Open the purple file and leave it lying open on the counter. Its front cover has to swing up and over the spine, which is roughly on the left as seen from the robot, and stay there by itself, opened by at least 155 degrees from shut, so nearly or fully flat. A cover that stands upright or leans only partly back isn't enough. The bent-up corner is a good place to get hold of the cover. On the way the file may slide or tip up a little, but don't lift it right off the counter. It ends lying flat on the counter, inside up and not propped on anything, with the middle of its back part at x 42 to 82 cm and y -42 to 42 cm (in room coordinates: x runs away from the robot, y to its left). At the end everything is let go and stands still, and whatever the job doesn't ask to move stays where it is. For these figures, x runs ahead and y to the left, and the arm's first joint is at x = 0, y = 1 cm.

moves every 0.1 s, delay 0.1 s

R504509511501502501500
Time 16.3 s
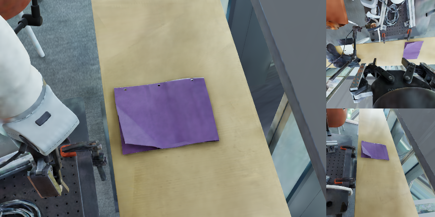C559 R460686329515599495492507599088e330621336

R509518522502503502500
R513526533503505503500
R513522529503505502500
R515524531504506502500
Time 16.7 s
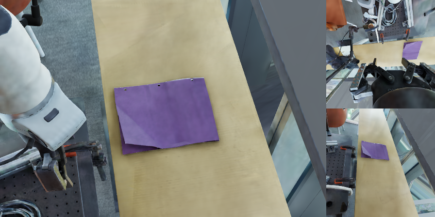C559 R461691335512599495494505600088e333619337

R516525532504507502500
R517528536505507502500
R513522529504506502500
R514524530504506502500
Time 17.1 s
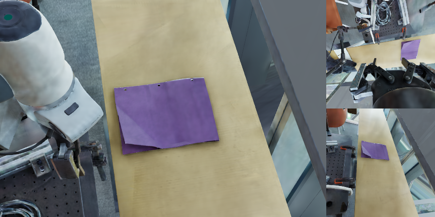C559 R465698343509600498498502600088e339616337

R515526531504507502500
R516529536505508502500
R513524529504506502500
R513525529504506502500
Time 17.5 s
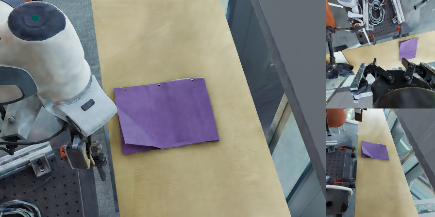C559 R468706352507600501503499600088e347613338

R514527531504507502500
R516530535505508503500
R513524529504507502500
R514526529504507503500
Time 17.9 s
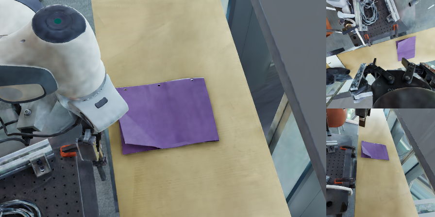C559 R471714360504600503508496600088e355610339

R515526531505508503500
R517529535506509503500
R515522529504507503500
R515525529504507503500
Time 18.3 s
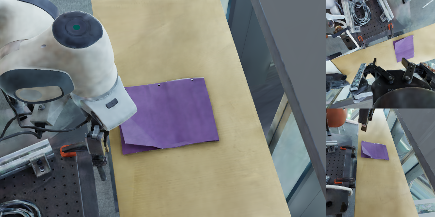C559 R473722367502600507514493599088e365608340

R516527531505508504500
R517531535506509504500
R515525528505507503500
R516528528504508503500
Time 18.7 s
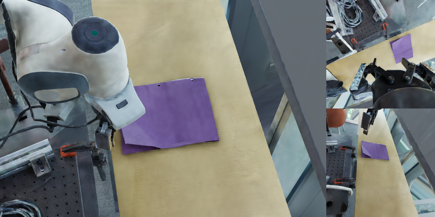C559 R475730374499599511520490597088e375607342

R516530530505509504500
R517534533506510504500
R514527528505508503500
R515530527505508504500
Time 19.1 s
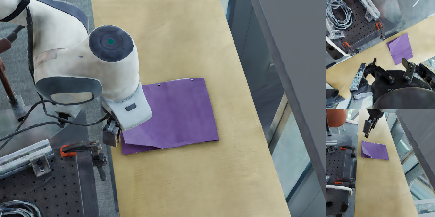C559 R478739381496599515527487595088e386608344

R515532528505509504500
R516536531506510504500
R513528526505508503500
R513532525505509504500
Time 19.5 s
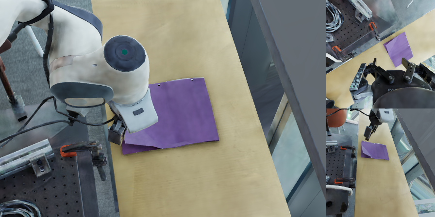C559 R480749388493598519534484593088e397610347

R513534525505510504500
R514539528506511505500
R512531523505509504500
R512534522505509504500
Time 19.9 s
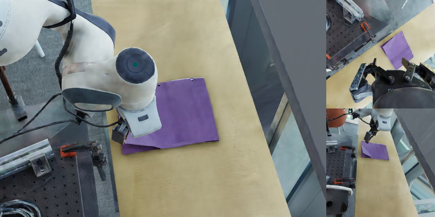C559 R481758393490597524542482589088e407614350

R512537522506510504500
R512541523507511504500
R511533519505508503500
R511537516506508503500
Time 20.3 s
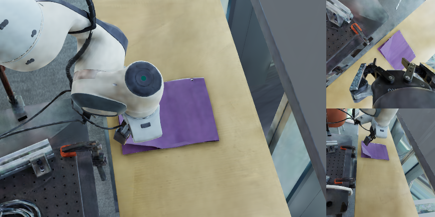C559 R482769399488595529551480584088e417620352

R511539514507509504500
R510541514508509504500
R510535511506507503500
R510533508506507503500
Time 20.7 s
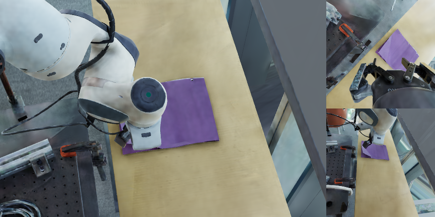C559 R482780402487593535559479578088e426626353

R509528507506507502500
R508524507506506502500
R508521505505505501500
R508517505504504500500
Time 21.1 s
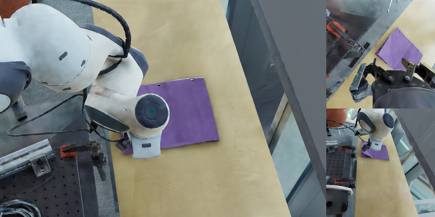C559 R482787403485591539564479574088e433632353

R508514505504504500500
R507512505503504500500
R507510504503503500500
R507510503503503500500
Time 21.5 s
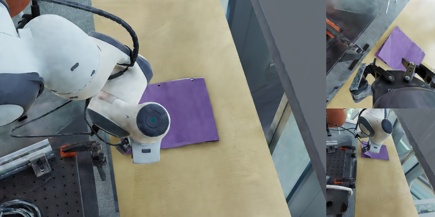C559 R482791403485590541567478571088e437636352

R507510503503503499500
R507507503503503499500
R507505502502502499500
R507502502
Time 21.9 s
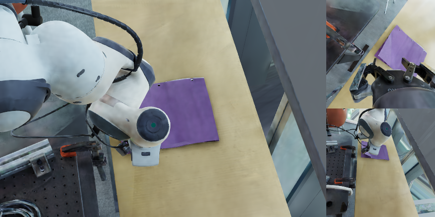C559 R482794404485589543568478570088e438638351

R507500502
R506499502
R506499502
R505500501
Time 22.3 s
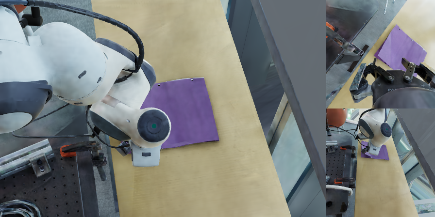C559 R483794404486589543569478569088e439638351

R503500500
R502501500
hold
hold
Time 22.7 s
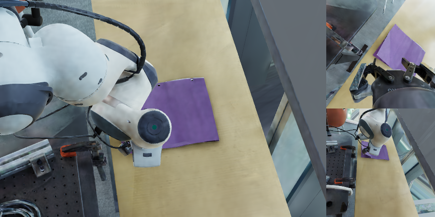C559 R484794404486589544569477569088e439638351

hold
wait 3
R499514503
R498529505
R498528505
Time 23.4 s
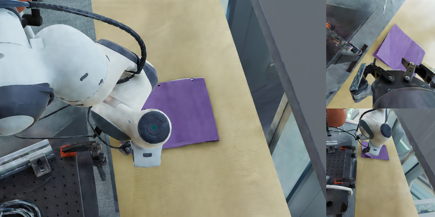C559 R484796404487589544569476569088e441640351

R497537510
R498540514
R499531513
R500525511
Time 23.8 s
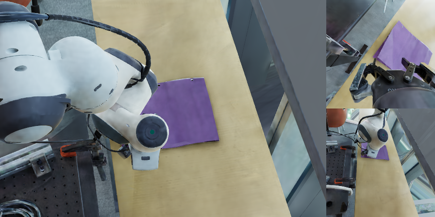C559 R482806407486589544569477569088e445647352

R501518509
R505509512501500499484
R509503515500500499484
R509494515500500499469
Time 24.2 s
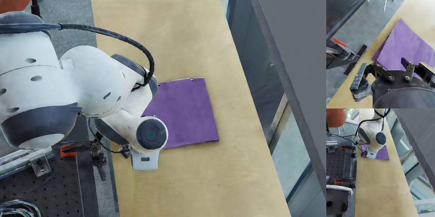C559 R483810410486588545569476568075e448652352

R508488513500500499480
R504483509499500500465
R501478505499500501472
R498476502499501502464
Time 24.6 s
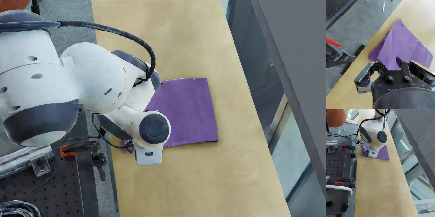C559 R486808413488588545568474569045e448652353

R496475500499501502474
R493479499498501503465
R490484498498500504475
R489488498498500504484
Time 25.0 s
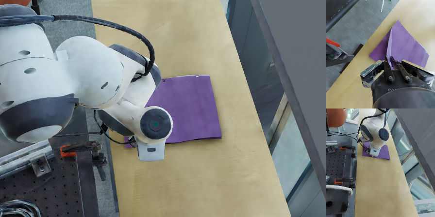C559 R487804414490588546568473568006e446650354

R489491497498500504494
R489492496498500504500
R490492495498500503500
R492492496498500503500
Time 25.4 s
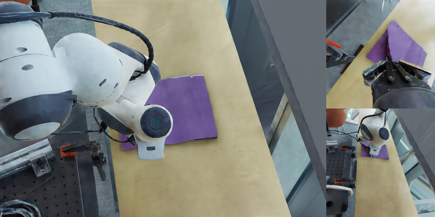C559 R486803414488588545568474568002e445648355

R494493497
R496496498
R498499499
hold
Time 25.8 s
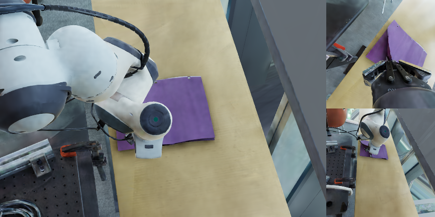C559 R484801413487589544569476569002e444646355

R501503500
R502503500
R502502501
R502502501
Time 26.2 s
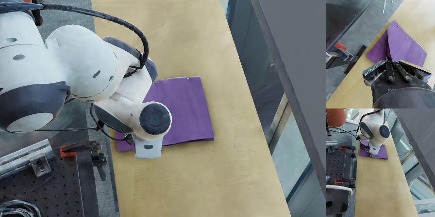C559 R484801413486589544569477569002e443646355

R502502502
R502502502
R502502502
R502502502
R502502502
R502502502
R502502501
R502501501
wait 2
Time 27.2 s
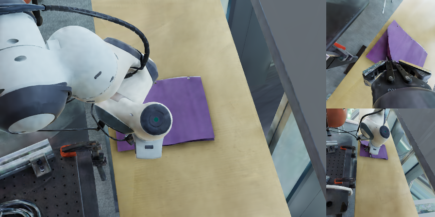C559 R485802413486589544569477569002e444646356

hold
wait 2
R500486501493500498498
R502473502485500497498
R505461500478500495498
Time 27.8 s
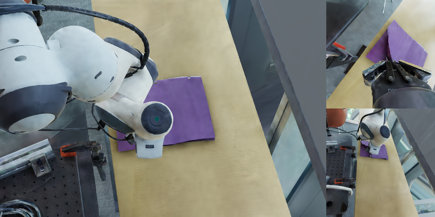C559 R486801413486590541569479570002e441644359

R506451500474500494498
R506445495474500492498
R507444487475501490498
R509447479477500488498
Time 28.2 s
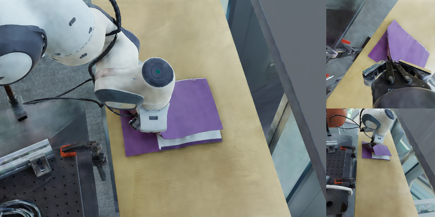C559 R490789413493599515566493575002e429637372

R511451474478499487498
R510454475481496486498
R509456478482494485498
R504460487484492484498
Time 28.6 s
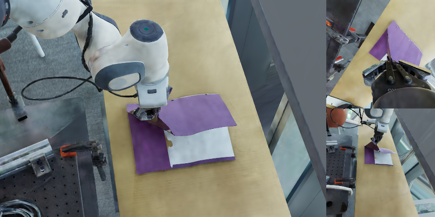C559 R497777406508599493563501578002e416630380

R500462494486490484498
R494467508487487485498
R490470519488485485498
R486475530489485487498
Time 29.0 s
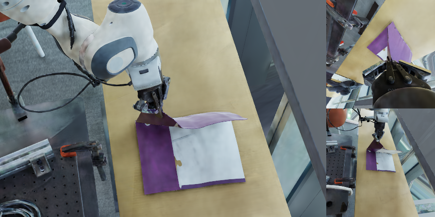C559 R498768406525594478553506585002e406627384

R485480533491486489498
R486485531492488492498
R491491519494493495498
R495494514494495496498
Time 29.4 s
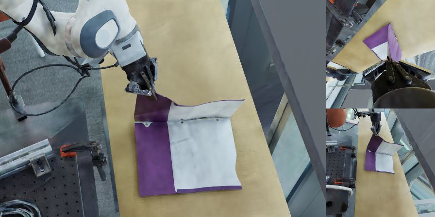C559 R494763415537589474542509590002e397627389

R498494513494495497498
R499493515494495497498
R499493516494496497498
R499494516495496497498
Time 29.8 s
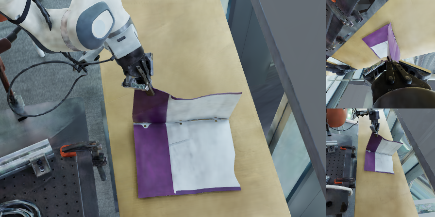C559 R493762418539587470538514591002e394628391

R499494515495497497498
R499495514495497497498
R498495514495497497498
R499495512496497497498
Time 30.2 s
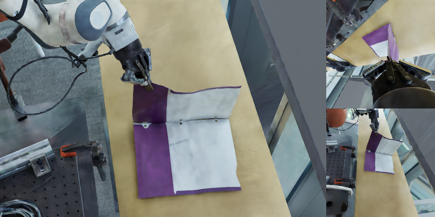C559 R492762421542585467536517592002e393629393

R499495510498498498498
R500495507
R500495505
R500495504
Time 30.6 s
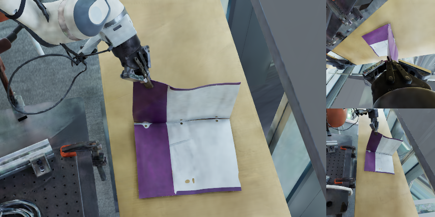C559 R492762422543584467535518592002e392630395

R499496505
R499496505
R498498503
R499499502
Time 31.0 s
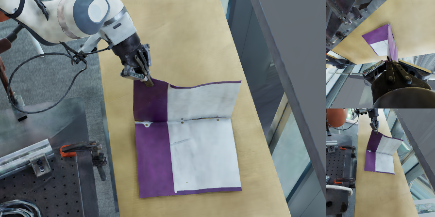C559 R492761423544584467535518592002e391630395

hold
hold
hold
R499506513500501501514
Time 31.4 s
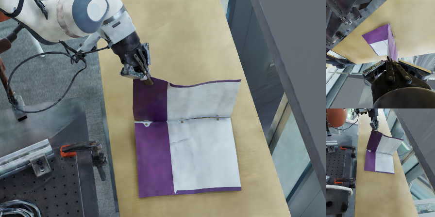C559 R492761423544583467535519592002e391630395

R499512526501501503510
R496518539502503508517
R495523546503505512507
R498520539502504512507
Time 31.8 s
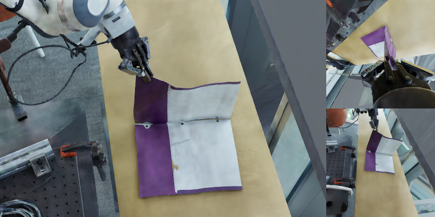C559 R490763431540585466537519591021e393633397

R499520539503505516508
R496521541503506519508
R496519536503505518506
R496521539504505519509
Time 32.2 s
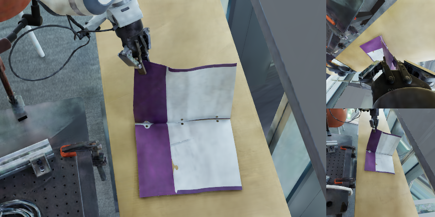C559 R488768442524591466541523588029e399639400

R494526540505506521509
R495523534504505518507
R496527535505505517513
R495531536505505517513
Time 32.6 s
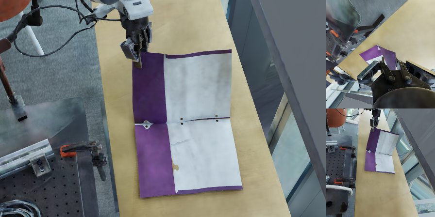C559 R485773450507594467543527586040e407647403

R494532537505504517511
R495537536504503514515
R497541535504502511514
R498543533504501509511
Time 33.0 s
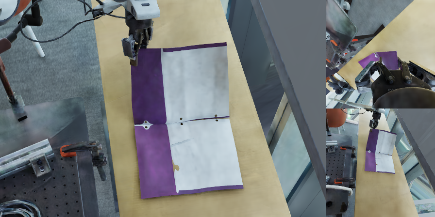C559 R482782458494595468544531584063e413659406

R498546530504500507515
R499548527503500505513
R500546524503501503513
R500548521503501503513
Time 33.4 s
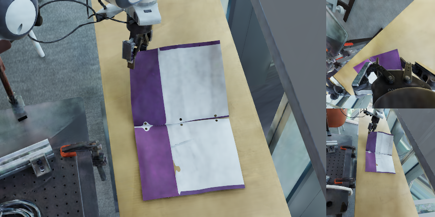C559 R480796464491594468542532585079e417672408

R500548519503502502509
R501536515504502502507
R502530514504503502500
R503526513504503502500
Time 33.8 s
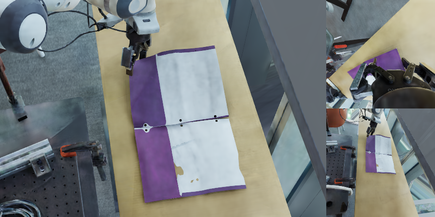C559 R479808466491594468541533585087e418683410

R504517518506503502500
R503510522508503503500
R502503526510503503500
R502499528511502503500
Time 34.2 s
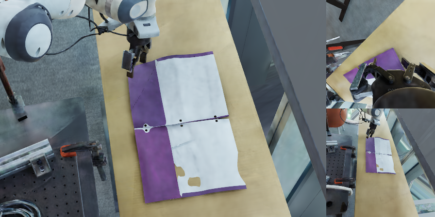C559 R479812470490595471541531586087e419689409

R502489527511502502500
R503483526511502502500
R503468521510501502500
R502453516509501502500
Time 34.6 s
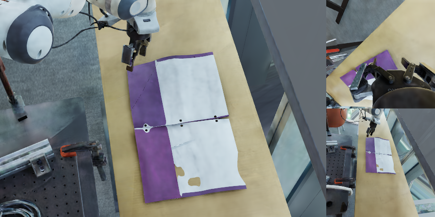C559 R479809476490597476542526587087e419687409

R501441510507501503500
R499435504506501503500
R495451499504501504500
R492469495503500504500
